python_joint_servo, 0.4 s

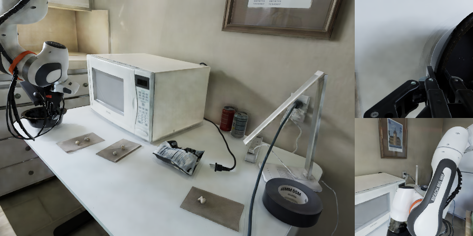R joints 25 31 23 -127 12 169 29, 383 466 64, -2 33 -94, -2 94 33, 13. Camera 60 -517 471, 71 60 -37, 67 -74 8
arm.servo_j([0.435, 0.539, 0.395, -2.214, 0.213, 2.945, 0.512])
arm.gripper.move(0.013)

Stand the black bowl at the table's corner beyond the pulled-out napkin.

arm.servo_j([0.446, 0.609, 0.387, -2.151, 0.200, 2.963, 0.505])
arm.gripper.move(0.000)
